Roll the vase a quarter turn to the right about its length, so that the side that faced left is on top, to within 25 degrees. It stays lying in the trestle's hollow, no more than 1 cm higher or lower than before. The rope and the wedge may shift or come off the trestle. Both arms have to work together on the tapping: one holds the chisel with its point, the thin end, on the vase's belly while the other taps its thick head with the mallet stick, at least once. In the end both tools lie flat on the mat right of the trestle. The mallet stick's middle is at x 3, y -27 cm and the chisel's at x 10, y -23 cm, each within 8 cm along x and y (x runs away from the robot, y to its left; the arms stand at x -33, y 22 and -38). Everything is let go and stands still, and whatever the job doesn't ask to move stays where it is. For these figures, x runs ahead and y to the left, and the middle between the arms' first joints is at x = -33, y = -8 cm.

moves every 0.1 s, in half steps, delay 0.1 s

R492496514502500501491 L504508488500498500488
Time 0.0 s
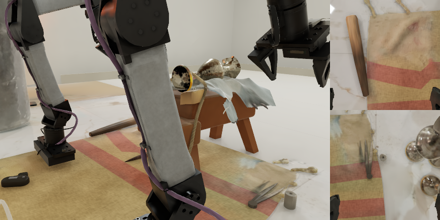C514 R564519378536588532563502423090 L456517514537588531564500423090

R485494529503498502491 L508518473503498500488
R473488552506498505485 L513532452504494498482
R467484567509500504489 L513538442506490495488
R465480569511502506494 L514534445510486493493
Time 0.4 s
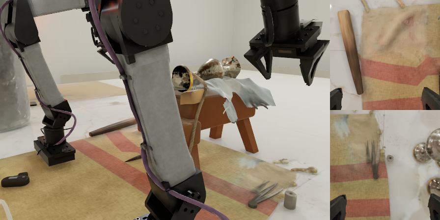C514 R560518384533588535566505425074 L458522507536589528562500422071

R464480568512504507490 L515536451510484490487
R465480569512508507490 L515540456511482488488
R463482572512508507494 L514546455510480487494
R476486552510508503500 L511530476510482487500
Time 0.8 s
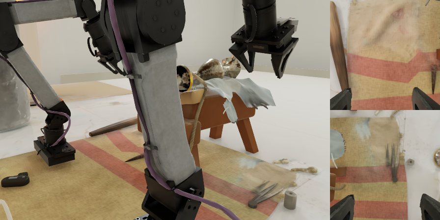C514 R553517396528587540569511428061 L460530495537588531562501422056

R479484554512510501491 L508530479509480484488
R479482562513510500491 L510536477509480482488
R469480577513508500495 L509552459509484482493
R481480561511508498500 L508534473508486483500
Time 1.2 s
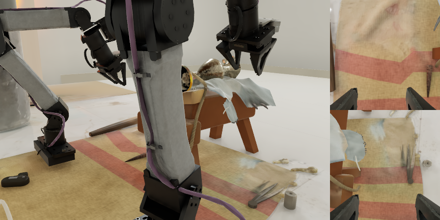C514 R546516405525587543569515429053 L461538487540585534565500424045

R485476559512512497492 L507534480507484480490
R485472564514514495492 L507540480507482478490
R474468578515512496500 L505556466507486478494
R484474561512512497500 L504538478506486482500
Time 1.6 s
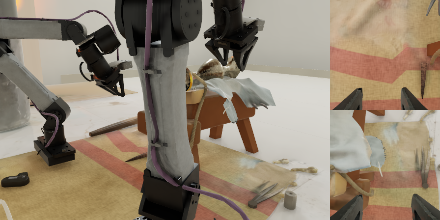C514 R541515416524585546569518430045 L461547480544583535565497424035

R487474560512514497500 L508536483506484479500
R485472564512514494500 L508540479505484476500
R474468578515512494500 L505558466505488476500
R484474561512512494500 L506538479504488481500
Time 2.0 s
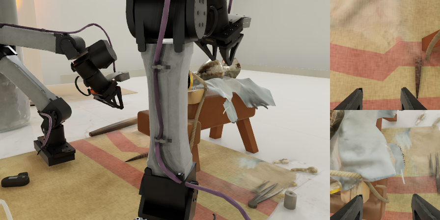C514 R535512426525583549568521429045 L461556473549579536565494425035

R484480558512514491500 L511534478504486475500
R480482560512516491500 L515534474503486472500
R466480572513514490500 L513552460503492472500
R478482559512514491500 L511536476504488478500
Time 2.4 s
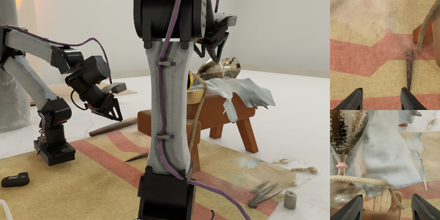C514 R529511435528581551567522429045 L461565465555575535564489424035

R484490548511514488500 L516528479504488475500
R487494540511514488500 L520518480502488474500
R481494541511512488500 L517524478502492474500
R483500540508510489500 L514520481502492477500
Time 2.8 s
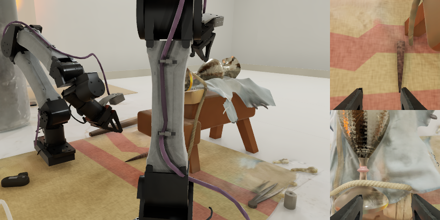C514 R523512443531579553566522428045 L462572459560572536563485424035

R491500536507510490500 L514514485501492478500
R498494529509510492500 L513504492502492481500
R500490523509510492500 L511502496503492482500
R499488522509508492500 L508504499504494485500
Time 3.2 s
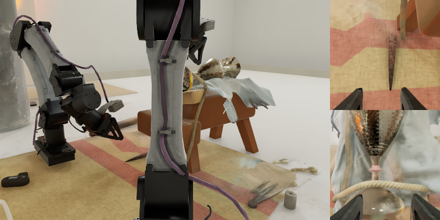C514 R520514447534578553566520428045 L464576455564568536562481424035

R497490520508508493500 L506506499506496489500
R497492520508506493500 L504506501506496489500
R497494520508506493500 L504506501506496489500
R498492519508506493500 L502506504507496490500
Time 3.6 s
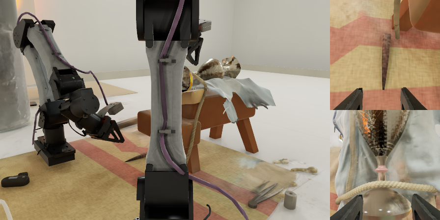C514 R518515449535577553566520427045 L465577452566566535562478424035

R502494514505506494500 L501502508506496492500
R504496511504506495500 L502496511508496493500
R508494509504506495500 L500496513508496493500
R507490508505506496500 L499496514508498496500
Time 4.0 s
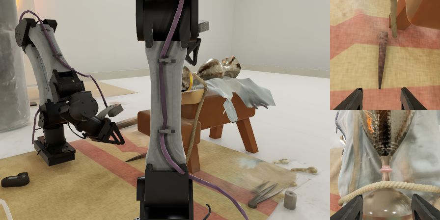C514 R517515450536576554566520427045 L465578451568565535562476425035

R507490508505506496500 L496498515510498497500
R507490508504506495500 L498498513508498499500
R505490506504504495500 L498498509506498499500
R504492505 L498500506
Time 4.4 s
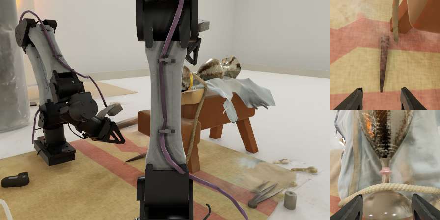C514 R518514450537576554565520426045 L465578452568563537562477425035

R502496501 L496500505
L498502503
L496502502
hold
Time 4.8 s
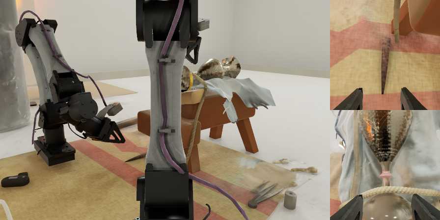C514 R518514451539575554564520426045 L465577453569562538562478425035

hold
hold
hold
hold
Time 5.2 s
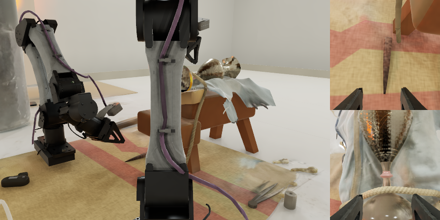C514 R518514451539575554564520426045 L465578453568562539562479425035

hold
R504506505497500498500 L507508500
R507510510492500497500 L513516502497500500500
R516526522483500492500 L527536508493498500494
R525540526474500488500 L541550509490498500494
R525540514474500488500 L538540499488502499500
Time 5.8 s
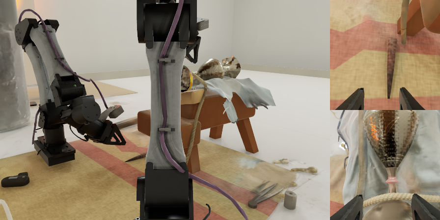C514 R518514455540575553564519426045 L466581456566563541565480426031

R525544506470500487500 L544530485486506495500
R528538499471502488500 L547520478484508491500
R530532503471502488500 L544524485488506493500
R529532495473502490500 L534518485489506494500
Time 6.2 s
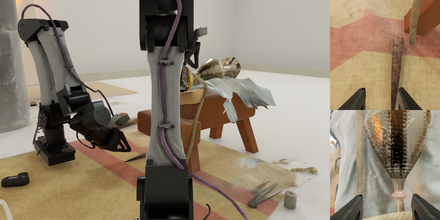C514 R520519460543577546565509425045 L470588458565564542566480428030

R528532489473502492500 L532512484488506493500
R525530484475500494500 L529508485489506494500
R525526486476502495500 L526510489491506496500
R522528487476502495500 L522512491492506497500
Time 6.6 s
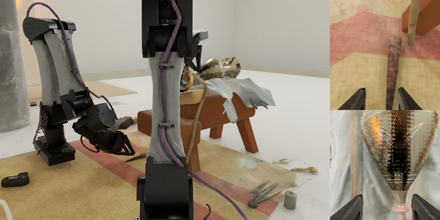C514 R522522462546579540565501424045 L472590458565564540566478428030

R522528487478502496500 L520510490492506497500
R522530484477500498500 L520510490492506497500
R523526482477500498500 L520510490492504497500
R519522484480500497500 L517506490494504498500
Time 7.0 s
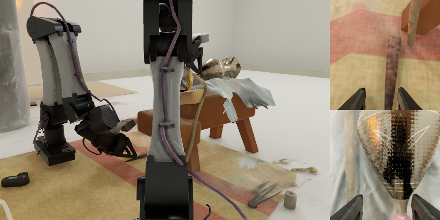C514 R524524463547581536564497423045 L474592458566564539565478428030

R514522481481500498500 L514504491494504498500
R514522481484500498500 L513500490492504497500
R513520482486500499500 L512500491494504498500
R512518484487500498500 L510500490494504498500
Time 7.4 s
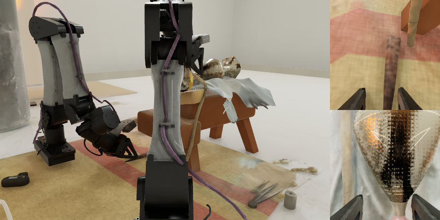C514 R524525463547581534564495424045 L475593458566564539565477428030

R512518484487500498500 L509500492496504499500
R511516486488500499500 L508500493
R508514489491500498500 L506500495
R505512494493500500500 L504500495
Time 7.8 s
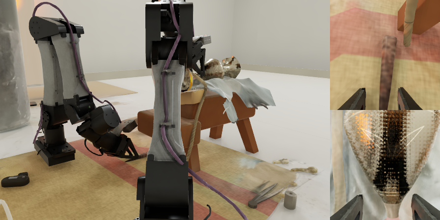C514 R526526462548582531564492424045 L475593457567564537564476427030

R500506497
hold
R499492502
R499488502
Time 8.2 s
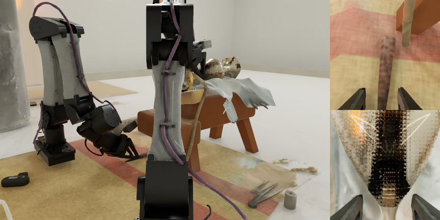C514 R526528461548584527564488424045 L476593457567564537564475427030

R499490502
R499490502
R499492502
R499494502
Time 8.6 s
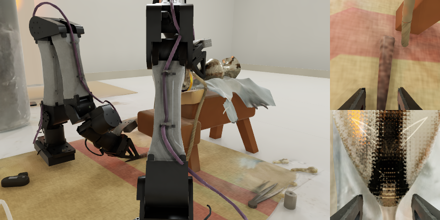C514 R526527461548583528564489424045 L476593457567565537564475427030

hold
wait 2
R500500500500500500493 L500506503
R500500500500500500493 L500512503
R500500500500500500460 L499512502500500500471
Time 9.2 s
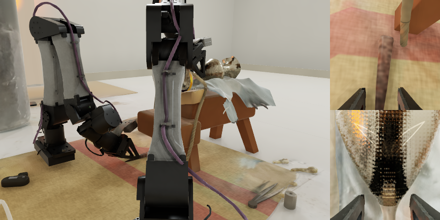C514 R526527461548583529564490424040 L476593457567564537564475427029

R500500500500500500461 L494512501499502502471
R499500502502500501475 L494508498499502502489
R499500502502500501475 L494508498498502503492
R499500502502500501475 L493508500498502503492
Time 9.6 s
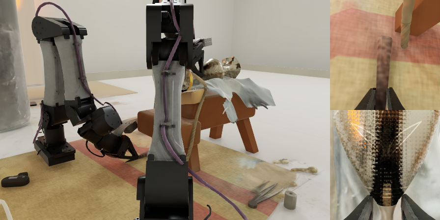C514 R526527461548583529564489424026 L477593457567563538564475428010

L494508501498502503492
R497500500506500505490 L488502499
R496500502511498508490 L484498501
R498500503520496517490 L472484501
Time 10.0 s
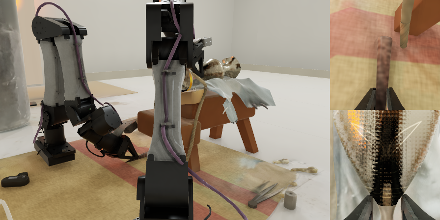C514 R526527461548583529564490424026 L477593457568564537564474428010

R496498505528494526490 L461470505
R495498506535494534490 L450456507
R494498508536492535490 L447452510
R492498511530492530490 L448466519508494503492
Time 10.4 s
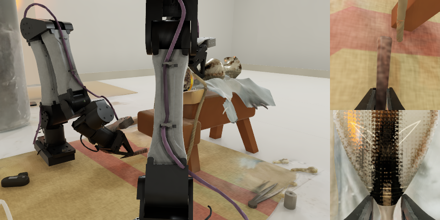C514 R527527460540582541565506424026 L472588455569565532561471426010

R490500513527492528490 L450476527512490504492
R489502514524492525490 L455478533515490504492
R490502513522494524490 L463474529514490501492
R491500508519494522490 L471470528512490497492
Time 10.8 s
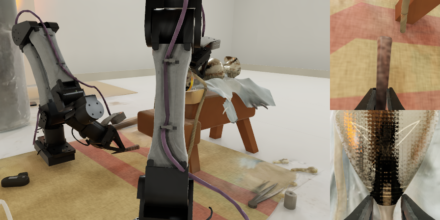C514 R526527461530580552565523428025 L466585454567567530561472426010

R494498505516496519490 L479472524511490496492
R494498505519496522490 L486470522509490494492
R494498505522496524490 L491466518509490492492
R494496505527494528490 L494462515507492490492
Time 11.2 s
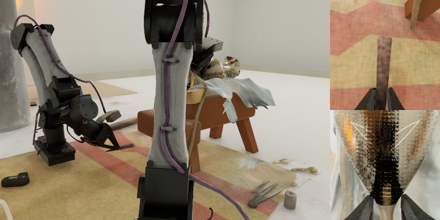C514 R526527461522577560564535432025 L461584456565569532563476426010

R494496505520496523490 L499464512508492489492
R492496507525494526490 L503468512507492488492
R492494507531494531490 L508472513508492489492
R494492505541492536490 L510472513507492488492
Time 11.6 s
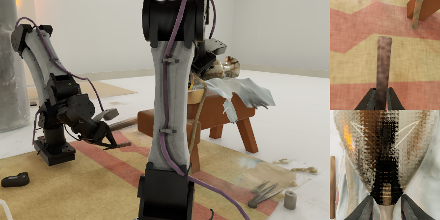C514 R526527461513571569560550438025 L459583456564569533563476426010

R490490507544490538490 L512472511507494488492
R490490510543490540490 L513472510505494486492
R490490510543490540490 L511474508504494488492
R490490510544490541490 L508482506504496491492
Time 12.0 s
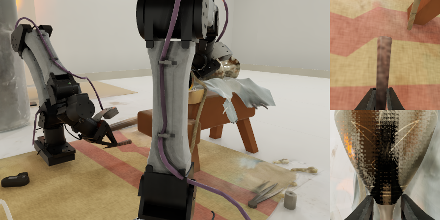C514 R526527461502558582552569450025 L460581457566567535564476427010

R491490508544490541490 L504490505504498495492
R491488508544490541490 L500496503
R491486508544488538490
R490486507544488538490
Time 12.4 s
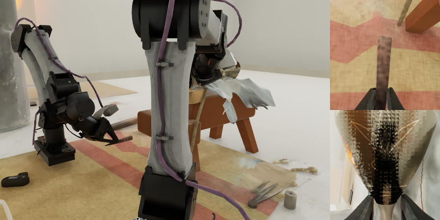C514 R526527462491539592538587467025 L461579458567564537564475427010

R490484507542488537490
R491484506535490529490
R492484507529490522490
R494486508519492514490
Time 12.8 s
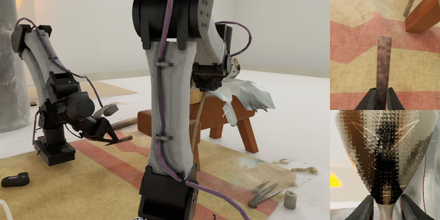C514 R526526462484520597524596484025 L461579458567564537564475427010

R494488508514492508490
R494488508510494503490
R494490508510494500490
R495490506508494499490
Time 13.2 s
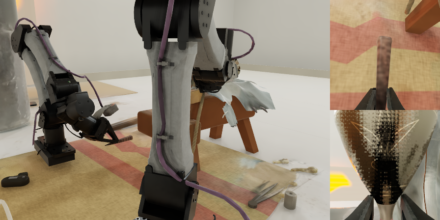C514 R526526462483516597518597487025 L461579458567564537564475427010

R497490508508494499490
R497490508508496499490
R496490505507498498490
R495492504505498496490
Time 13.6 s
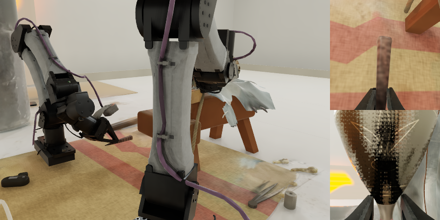C514 R526526462481514597517598489025 L461579458567564537564475427010

R495492504505498496490
R495492504505498496490
R495492504
R495492504
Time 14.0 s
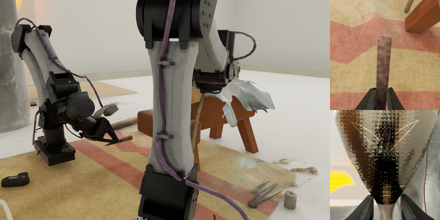C514 R526526462481513597517598490025 L461579458567564537564475427010

R496492502
R496492502
R496492502
R496492502504500495526
R496492502504498495526
R496492502502498497523
R499512504
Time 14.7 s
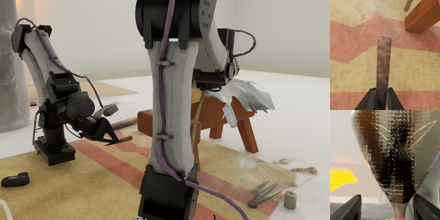C514 R525523462480510597518598494049 L461579458567564537564475427010

R502514504494502498500
R502514504494502498500
R502512504
R502514504491504496500 L506488502497502498492
R503516502486504492500 L511476506494502498492
R503520502476506482507 L514452511489508494492
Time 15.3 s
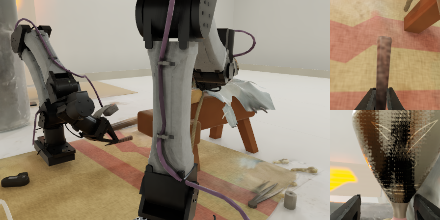C514 R525523462479510597519598494049 L461579457568564535563473428010

R506522499466508475507 L517434518489512494492
R510520487463510472500 L514420515489520492492
R512518471462510474500 L512416511492526491492
R513512462467510480500 L505440504498526499492
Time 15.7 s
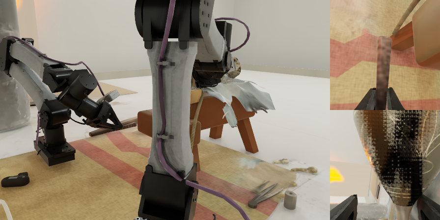C514 R524524464481521596529594485056 L464566461575560528559458431010

R514494438471510485500 L498438499500530497492
R513478420476508489500 L498426493497534490492
R503452397488504493494 L499404492493536480492
R493426387500502497494 L501394486494540475492
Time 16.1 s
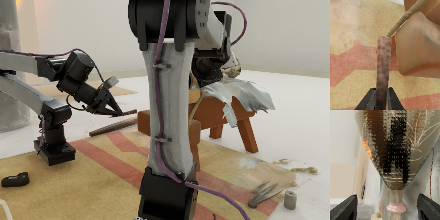C514 R525522457487533593537589474054 L464552464582554518548449429010

R468424396513498500492 L508410473497540478492
R445446411518494503495 L514420465498540476492
R436470429517492508500 L517426460498538476492
R424480455518492509500 L525420464498536473492
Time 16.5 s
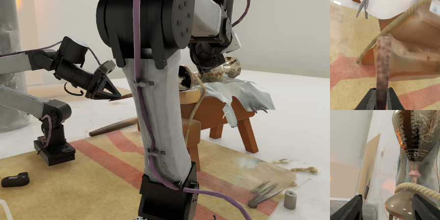C514 R522511445488525596540590482046 L464543463587548507537445425010

R413476472523490510500 L530406467497532468492
R410476482527492508500 L534398468497530465492
R421480495525496506500 L536400469496530462492
R428482506525500506500 L536400472496528462492
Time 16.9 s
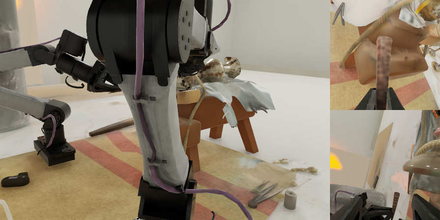C514 R504513442478515596540592495046 L466534460591540495523439424010

R432484514524502505500 L535398474496528462492
R458484509519504504500 L528410476500524467492
R468492513516506505500 L524414478500522467492
R472494511515504506500 L520420480501520468492
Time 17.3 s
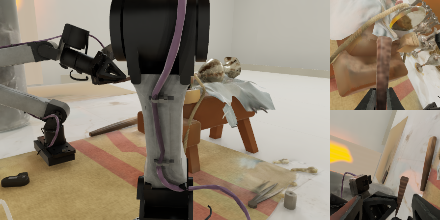C514 R492512445474506596540591505046 L470527458594532486511434426010

R469498511514502505500 L519424484502518471492
R470498507511502506500 L517426488503516472492
R481492506511504506500 L516430489502514474492
R489492502508504506500 L513438490504512475492
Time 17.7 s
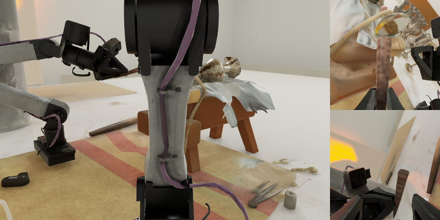C514 R486513447472501596540591511046 L471522457594527482505432427010

R493494500505504506500 L512442491504512475492
R496498499504502505500 L510444493504510478492
R491500498 L510444493504508478492
R493504500 L510444493503508480492
